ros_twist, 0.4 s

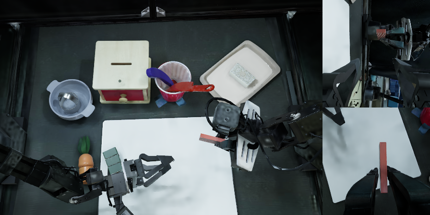R -31 -147 141, 12 57 -81, 96 -29 -6, 9. L -81 -20 132, 20 -97 -10, 5 -9 99, 60. Camera -215 -2 866, 35 -1 -94, -4 -100 0

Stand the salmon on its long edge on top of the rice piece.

right_twist: {linear: {x: 0.101, y: -0.046, z: -0.004}, angular: {x: 0.05, y: 0.05, z: -0.25}}
right_gripper: {position: 0.000}
left_twist: {linear: {x: 0.007, y: 0.031, z: -0.004}, angular: {x: 0.25, y: 0.19, z: -0.09}}
left_gripper: {position: 0.061}
